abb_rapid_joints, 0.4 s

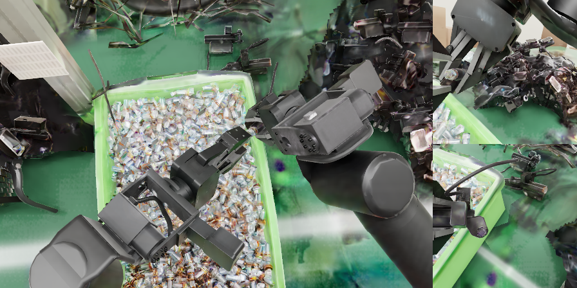R joints -1 -18 25 -128 -110 -9 -90, 366 -78 160, 32 31 -90, -82 -39 -42, 26. L joints 1 42 -44 -127 -56 3 -22, 331 -33 189, 54 -77 -34, -34 17 -92, 30. Camera 159 29 860, 25 -4 -97, -16 -99 0
T_ROB_R: MoveAbsJ [-0.7,-18.0,25.5,-128.0,-110.5,-8.9,-89.6], vmax, fine, tool0;
T_ROB_R: g_MoveTo 26.1;
T_ROB_L: MoveAbsJ [0.6,41.8,-43.8,-127.0,-56.0,3.0,-22.2], vmax, fine, tool0;
T_ROB_L: g_MoveTo 29.5;

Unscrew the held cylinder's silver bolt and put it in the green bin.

T_ROB_R: g_MoveTo 0.0;
T_ROB_L: MoveAbsJ [-2.2,37.6,-46.0,-122.5,-57.5,2.4,-22.5], vmax, fine, tool0;
T_ROB_L: g_MoveTo 29.6;
